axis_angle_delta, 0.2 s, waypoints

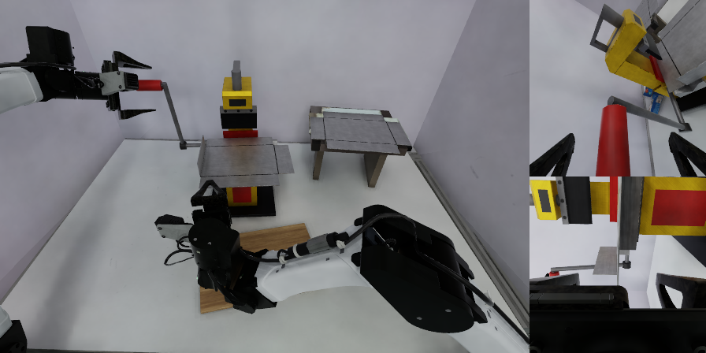R 316 119 167, 98 18 -1, -1 -2 -100, 84. L 524 289 324, 50 -82 -26, -50 -4 -86, 95. Camera -85 3 589, 75 0 -66, 1 -100 1

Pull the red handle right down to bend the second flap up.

right position: 0.0 0.0 0.0; rotation: -0.85 0.53 -0.05 0.1; gripper: 8.5
left gripper: 9.1
